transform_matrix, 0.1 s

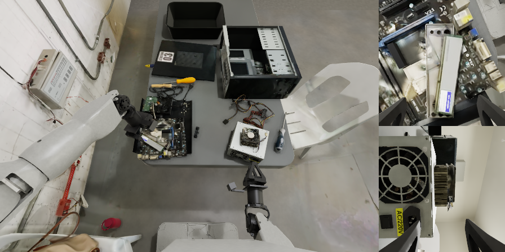R 381 -204 102, 100 -7 1, -1 0 100, 49. L 533 251 97, -13 -32 -94, -91 41 -1, 76. Base. Head 0 62. Camera 162 57 855, 47 0 -88, 1 -100 0
right matrix: 0.072 -0.007 0.997 0.381 0.997 -0.004 -0.072 -0.204 0.005 1.000 0.007 0.102; gripper: 0.049
left matrix: -0.391 -0.911 -0.131 0.533 -0.854 0.412 -0.317 0.251 0.342 -0.012 -0.939 0.097; gripper: 0.076
base: 0.000 0.000 0.000
head: 0.000 1.074

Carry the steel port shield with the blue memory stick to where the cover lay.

right matrix: 0.072 -0.007 0.997 0.381 0.997 -0.004 -0.072 -0.204 0.004 1.000 0.007 0.102; gripper: 0.050
left matrix: -0.389 -0.914 -0.118 0.537 -0.858 0.406 -0.315 0.252 0.336 -0.021 -0.942 0.091
